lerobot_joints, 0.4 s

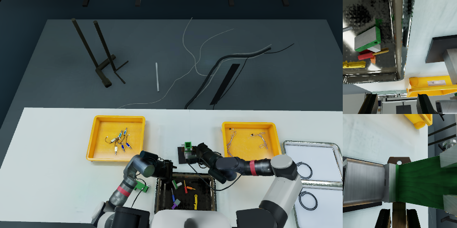R joints -78 -59 97 -110 18 33 -56, 396 -50 136, 58 54 -61, 70 6 72, 15. L joints -22 33 -16 -115 60 78 -30, 263 66 119, 2 -62 -78, 100 -4 6, 44. Camera 30 56 1309, 45 3 -89, 3 -100 -2
{"right_j1.pos": -78.4, "right_j2.pos": -58.5, "right_j3.pos": 97.3, "right_j4.pos": -109.5, "right_j5.pos": 17.9, "right_j6.pos": 33.2, "right_j7.pos": -55.6, "right_grip.pos": 34, "left_j1.pos": -21.8, "left_j2.pos": 32.7, "left_j3.pos": -16.4, "left_j4.pos": -115.2, "left_j5.pos": 59.8, "left_j6.pos": 77.7, "left_j7.pos": -30.2, "left_grip.pos": 97}

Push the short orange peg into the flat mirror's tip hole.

{"right_j1.pos": -78.4, "right_j2.pos": -58.5, "right_j3.pos": 97.3, "right_j4.pos": -109.5, "right_j5.pos": 17.9, "right_j6.pos": 33.2, "right_j7.pos": -55.6, "right_grip.pos": 0, "left_j1.pos": -29.6, "left_j2.pos": 22.0, "left_j3.pos": -38.6, "left_j4.pos": -119.0, "left_j5.pos": 30.0, "left_j6.pos": 95.7, "left_j7.pos": -47.5, "left_grip.pos": 52}
